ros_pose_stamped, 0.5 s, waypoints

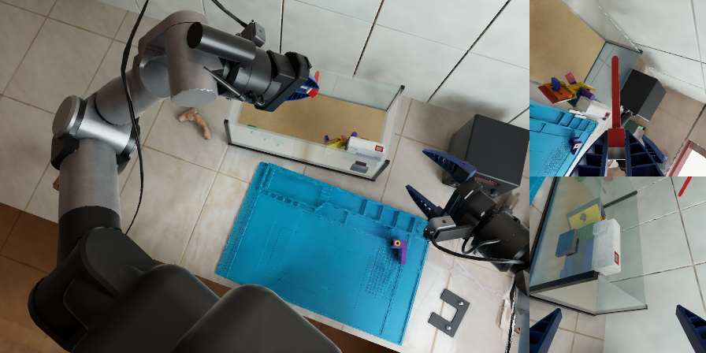R 526 -71 179, 20 92 -33, 42 22 88, 99. L 472 184 300, 58 -43 -70, 67 -25 70, 13. Camera 127 12 1055, 21 17 -96, 64 -77 0
right_pose: {position: {x: 0.5257, y: -0.0711, z: 0.1788}, orientation: {x: -0.233, y: -0.780, z: -0.578, w: 0.048}}
right_gripper: {position: 0.0988}
left_pose: {position: {x: 0.4720, y: 0.1845, z: 0.3000}, orientation: {x: 0.777, y: 0.496, z: 0.139, w: 0.363}}
left_gripper: {position: 0.0133}

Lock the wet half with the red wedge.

right_pose: {position: {x: 0.5255, y: -0.0709, z: 0.1786}, orientation: {x: -0.233, y: -0.780, z: -0.578, w: 0.047}}
right_gripper: {position: 0.0986}
left_pose: {position: {x: 0.5086, y: 0.1156, z: 0.2797}, orientation: {x: 0.643, y: 0.660, z: -0.048, w: 0.387}}
left_gripper: {position: 0.0000}
